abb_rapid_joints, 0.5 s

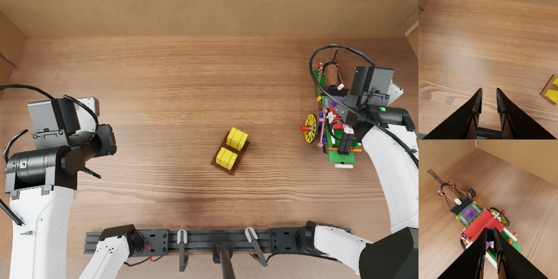R joints -9 81 61 -37 28 32, 335 -388 196, 40 -55 -74, -78 -62 4, 13. L joints 7 62 62 -59 -1 0, 264 291 233, 52 8 -85, 15 -99 0, 25. Camera 59 26 791, 32 0 -95, -2 -100 0
T_ROB_R: MoveAbsJ [-9.0,81.5,61.4,-36.7,27.8,32.1], vmax, fine, tool0;
T_ROB_R: g_MoveTo 12.9;
T_ROB_L: MoveAbsJ [7.4,62.0,62.0,-58.6,-0.6,-0.2], vmax, fine, tool0;
T_ROB_L: g_MoveTo 25.4;

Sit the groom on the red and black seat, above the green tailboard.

T_ROB_R: g_MoveTo 28.0;
